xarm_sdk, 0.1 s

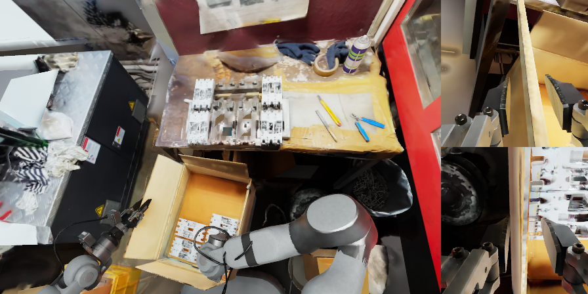R 264 -53 -129, 21 -7 -98, 19 98 -3, 31. L 371 299 12, 82 -31 -49, -11 -92 38, 32. Camera 280 -175 848, 35 21 -91, 9 -98 -19
right.set_servo_cartesian([264.0, -53.3, -129.1, -178.5, 12.7, 169.5])
right.set_gripper_position(265)
left.set_servo_cartesian([371.3, 298.8, 11.9, 141.7, -51.6, 24.7])
left.set_gripper_position(269)

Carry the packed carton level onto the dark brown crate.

right.set_servo_cartesian([269.0, -54.0, -107.5, -178.7, 12.8, 169.6])
right.set_gripper_position(271)
left.set_servo_cartesian([364.8, 310.3, 38.4, 141.5, -51.9, 25.0])
left.set_gripper_position(273)
